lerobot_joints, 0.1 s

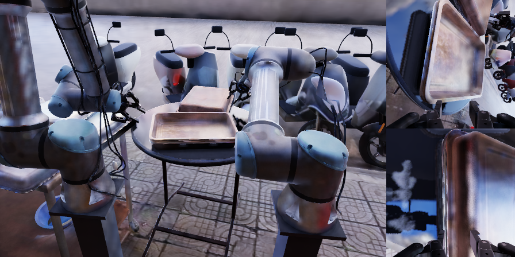R joints 84 -19 36 -106 -56 2, 896 -130 52, 4 55 -83, 15 82 55, 41. L joints 92 -79 149 -181 -139 151, 373 256 182, 26 -75 -61, 24 -56 79, 44. Camera -578 -60 661, 87 9 -48, 11 -99 0
{"right_j1.pos": 83.6, "right_j2.pos": -18.6, "right_j3.pos": 36.2, "right_j4.pos": -106.2, "right_j5.pos": -56.5, "right_j6.pos": 2.3, "right_grip.pos": 46, "left_j1.pos": 92.1, "left_j2.pos": -78.8, "left_j3.pos": 149.1, "left_j4.pos": -181.4, "left_j5.pos": -139.3, "left_j6.pos": 151.1, "left_grip.pos": 50}

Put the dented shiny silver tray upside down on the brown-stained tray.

{"right_j1.pos": 86.7, "right_j2.pos": -22.2, "right_j3.pos": 36.7, "right_j4.pos": -104.1, "right_j5.pos": -68.4, "right_j6.pos": 5.4, "right_grip.pos": 60, "left_j1.pos": 92.1, "left_j2.pos": -78.8, "left_j3.pos": 149.1, "left_j4.pos": -181.3, "left_j5.pos": -139.3, "left_j6.pos": 151.1, "left_grip.pos": 50}
